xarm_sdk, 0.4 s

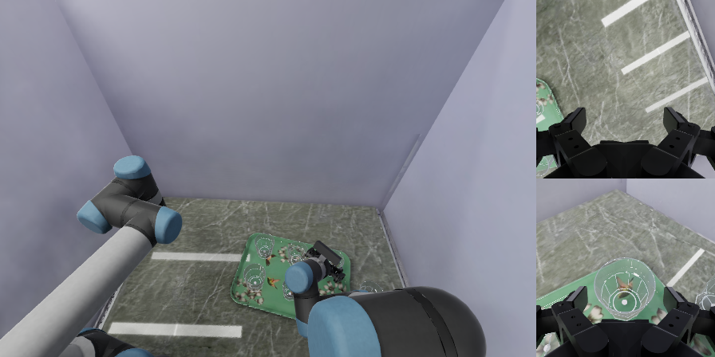R 376 -251 119, 53 -51 -68, -69 -72 1, 85. L 379 335 276, 0 0 -100, 48 88 0, 85. Camera -56 -27 980, 71 2 -71, 5 -100 1
right.set_servo_cartesian([376.0, -250.9, 118.6, 179.0, -47.5, -42.9])
right.set_gripper_position(847)
left.set_servo_cartesian([378.9, 334.8, 276.1, -179.9, -0.1, 151.4])
left.set_gripper_position(849)

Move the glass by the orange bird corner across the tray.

right.set_servo_cartesian([372.8, -247.0, 148.2, 179.1, -47.6, -42.9])
right.set_gripper_position(850)
left.set_servo_cartesian([379.0, 334.7, 276.2, -179.9, -0.1, 151.4])
left.set_gripper_position(850)
